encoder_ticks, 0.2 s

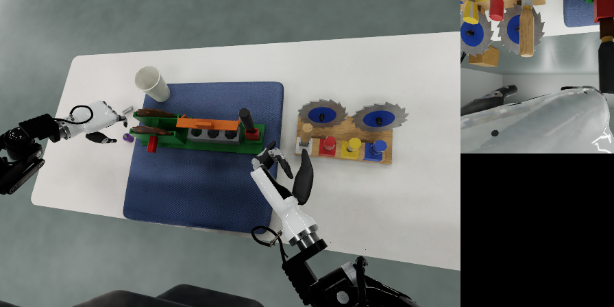R joints 17 -37 28 127 129 32 5, 372 -126 229, 88 -18 -44, 19 98 -1, 53, tips -36 110 224, -28 177 203, -40 120 159, -60 125 150, -80 130 142. L joints -59 53 11 -58 104 9 -25, 427 385 52, -12 -22 -97, 88 -47 0, 45, tips 36 112 226, 30 174 207, 41 123 159, 61 128 151, 82 135 145. Camera 228 -136 745, 22 23 -95, 14 -97 -20
2245,1629,2361,3494,3512,2407,2107,53,-36,110,224,-28,177,203,-40,120,159,-60,125,150,-80,130,142,1377,2652,2176,1386,3227,2156,1767,45,36,112,226,30,174,207,41,123,159,61,128,151,82,135,145

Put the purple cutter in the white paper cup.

2222,1578,2380,3517,3534,2391,2080,59,-36,110,224,-28,176,204,-40,120,159,-60,125,150,-80,130,142,1377,2652,2176,1386,3227,2156,1767,43,36,111,226,30,175,207,41,123,159,61,128,151,82,135,145
